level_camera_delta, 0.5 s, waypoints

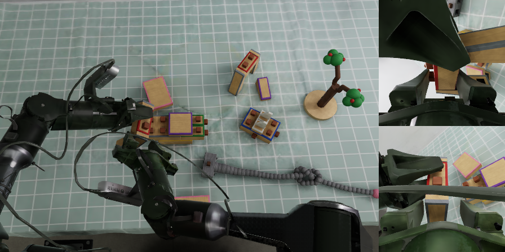R -111 668 235, -31 53 79, 78 61 -11, 56. L -107 653 294, 75 61 27, -64 77 3, 42. Camera 856, 0 93 38, 100 0 0

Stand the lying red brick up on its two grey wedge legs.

R496493499500499503444 L501500499500501500458
